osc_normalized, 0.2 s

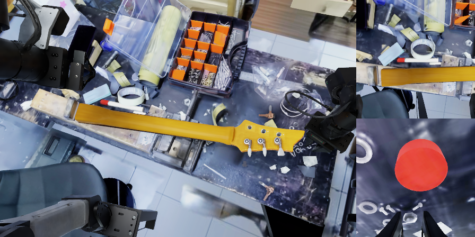R 301 -219 14, -20 12 -97, -50 -87 -1, 20. L 278 350 314, 45 -2 -89, -2 -100 1, 98. Camera 70 40 721, 32 16 -93, 20 -97 -10

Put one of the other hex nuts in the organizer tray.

[-0.001, 0.008, -0.001, -0.002, 0.004, 0.015, 0.96, 0.000, 0.000, 0.000, 0.000, 0.000, 0.000, -1.00]
